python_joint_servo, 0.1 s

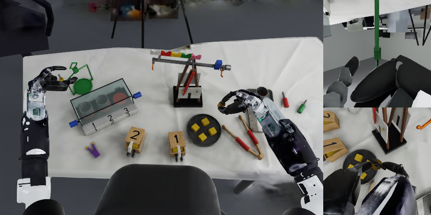R joints -35 -41 25 -85 8 41 41, 443 -183 106, 24 63 -74, 89 -45 -9, 19, tips 20 3 148, 12 47 145, 0 30 93, -13 21 91, -33 33 93. L joints -42 36 4 -55 -6 30 -31, 552 326 118, 73 -66 -18, 67 74 0, 45, tips 19 -2 149, 29 67 138, 28 31 78, 40 30 74, 52 32 72. Camera 2 2 895, 48 1 -88, 1 -100 0
right.servo_j([-0.618, -0.707, 0.437, -1.489, 0.137, 0.723, 0.709])
right.gripper.move(0.019)
right.move_thumb(0.020, 0.003, 0.148)
right.move_index(0.012, 0.047, 0.145)
right.move_middle(0.000, 0.030, 0.093)
right.move_ring(-0.013, 0.021, 0.091)
right.move_little(-0.033, 0.033, 0.093)
left.servo_j([-0.739, 0.625, 0.071, -0.953, -0.103, 0.516, -0.536])
left.gripper.move(0.045)
left.move_thumb(0.019, -0.002, 0.149)
left.move_index(0.029, 0.067, 0.138)
left.move_middle(0.028, 0.031, 0.078)
left.move_ring(0.040, 0.030, 0.074)
left.move_little(0.052, 0.032, 0.072)

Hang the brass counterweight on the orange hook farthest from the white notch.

right.servo_j([-0.759, -0.654, 0.432, -1.340, 0.071, 0.769, 0.680])
right.gripper.move(0.000)
right.move_thumb(0.020, 0.002, 0.148)
right.move_index(0.012, 0.048, 0.145)
left.gripper.move(0.042)
left.move_index(0.029, 0.068, 0.138)
